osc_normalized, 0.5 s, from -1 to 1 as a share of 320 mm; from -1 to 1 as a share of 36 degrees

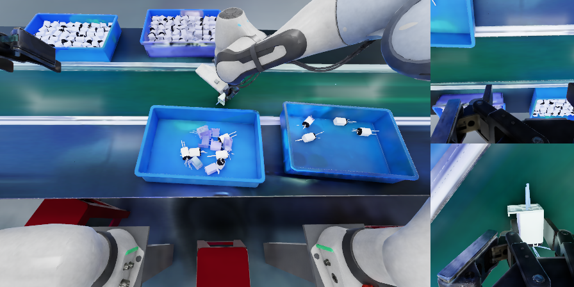R 599 -5 18, 0 0 -100, 73 68 0, 35. L 344 399 387, 44 2 -90, -1 100 2, 88. Camera 35 52 655, 46 -2 -89, -1 -100 2

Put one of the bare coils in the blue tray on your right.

[0.000, -0.001, -0.001, -0.012, -0.012, -0.010, 0.00, 0.000, 0.000, 0.000, 0.000, 0.000, 0.000, -0.99]
